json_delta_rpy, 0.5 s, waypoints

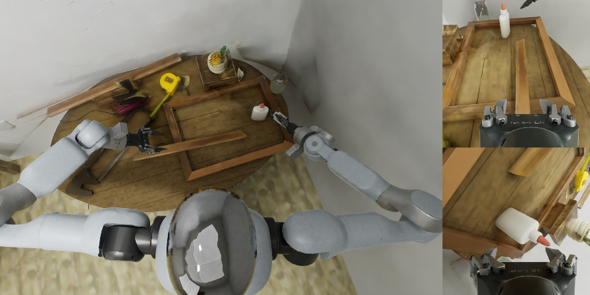R 499 -248 132, 69 38 -62, 26 67 70, 88. L 364 221 160, 18 -67 -72, -97 -26 0, 61. Camera 17 -10 1224, 29 0 -96, 1 -100 1

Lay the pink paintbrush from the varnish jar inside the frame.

{"right": {"position": {"x": 14.7, "y": -47.1, "z": 14.5}, "rotation": {"roll": 29.0, "pitch": 7.5, "yaw": -7.3}}, "left": {"position": {"x": 0.0, "y": 0.0, "z": 0.1}, "rotation": {"roll": 0.0, "pitch": 0.1, "yaw": 0.0}, "grip": 0.61}}
